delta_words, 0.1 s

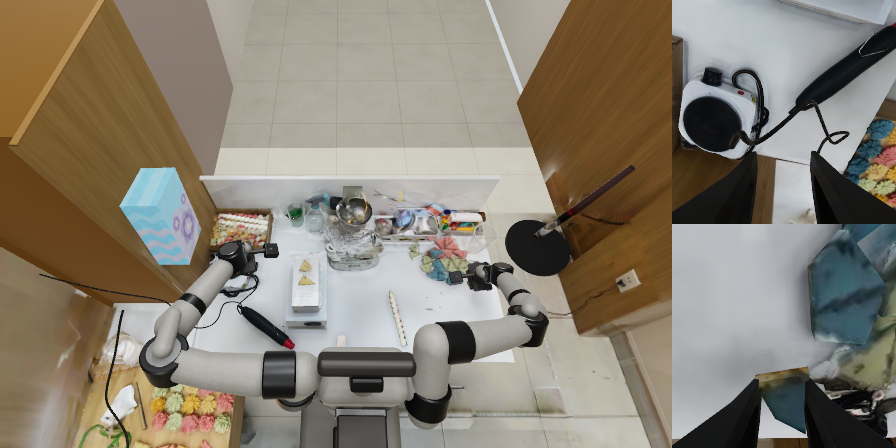R 500 1292 487, -1 100 3, -6 -3 100, 26. L -291 1061 455, 0 100 0, 25 0 -97, 33. Camera 1346, -1 86 50, 100 1 0

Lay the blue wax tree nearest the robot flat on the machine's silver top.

R right 2 down 1 near 5 tipnear 1 cw 1 close 7 L right 0 open 1
